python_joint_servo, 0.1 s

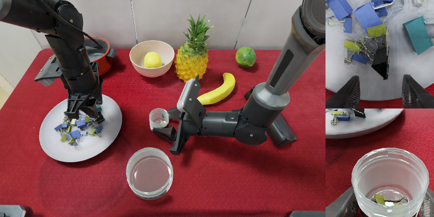R joints 29 131 -34 -41 -64 -3, 265 -8 26, 30 85 -44, 94 -33 -1, 51. L joints -24 108 -61 -4 51 -111, 277 161 79, -7 -2 -100, 100 -2 -7, 37. Camera -2 -22 458, 59 2 -81, 2 -100 -1
right.servo_j([0.506, 2.280, -0.591, -0.723, -1.121, -0.049])
right.gripper.move(0.051)
left.servo_j([-0.414, 1.886, -1.073, -0.078, 0.884, -1.945])
left.gripper.move(0.037)

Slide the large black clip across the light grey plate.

right.gripper.move(0.047)
left.servo_j([-0.418, 1.921, -1.031, -0.083, 0.800, -1.941])
left.gripper.move(0.035)
